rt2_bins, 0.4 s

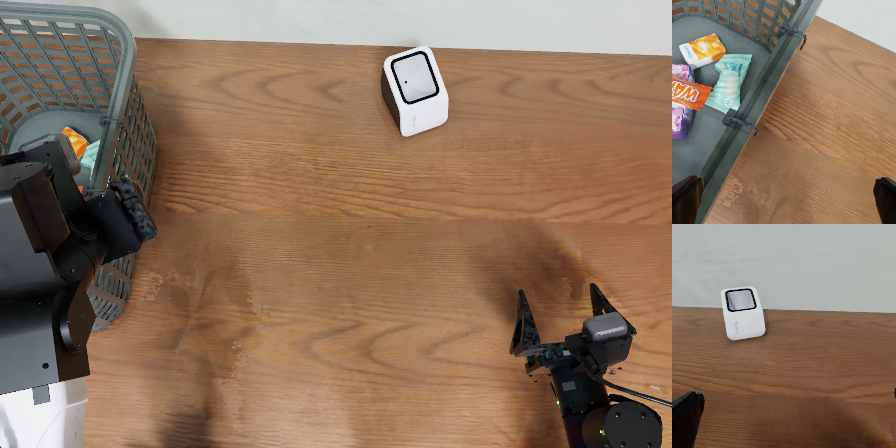R 242 -233 180, 99 10 -6, 11 -99 2, 91. L 304 312 316, 72 13 -68, 34 -92 18, 79. Camera 69 56 888, 36 0 -93, 2 -100 1

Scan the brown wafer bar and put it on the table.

0 128 128 128 128 128 128 0 154 178 107 102 172 194 34
